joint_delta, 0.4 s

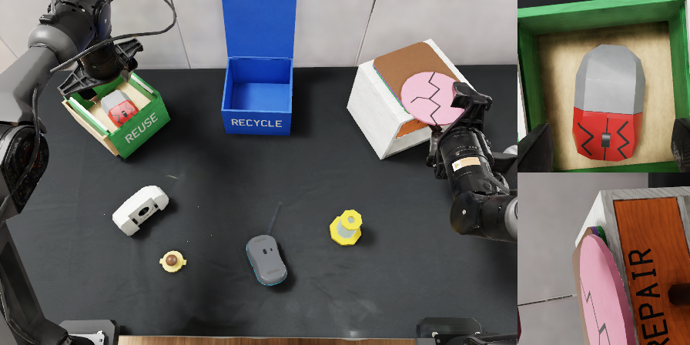R joints 5 93 -21 16 -52 82, 386 -320 157, 95 -12 -29, -29 3 -96, 100. L joints -7 124 -106 16 66 -57, 484 309 134, 21 24 -95, 71 -71 -2, 67. Camera -1 -5 718, 44 3 -90, 0 -100 -3

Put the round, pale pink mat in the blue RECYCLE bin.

R502491485497454500500 L500500500500500500501
